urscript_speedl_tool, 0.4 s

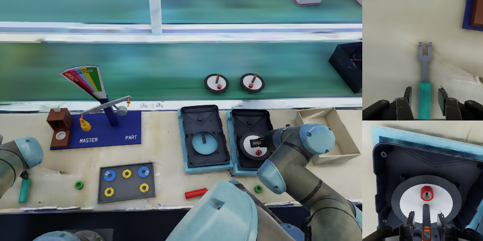R 320 722 360, -7 91 42, -99 0 -15, 36. L -531 746 222, 0 100 0, 98 0 22, 43. Camera 799, 3 85 53, 100 -4 0

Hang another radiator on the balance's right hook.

speedl(in_tool([0.001, 0.002, -0.092, 0.00, 0.00, 0.00]), a=5) # right
rq_move(149) # right
speedl(in_tool([0.000, 0.000, 0.000, 0.00, 0.00, 0.00]), a=5) # left
rq_move(133) # left
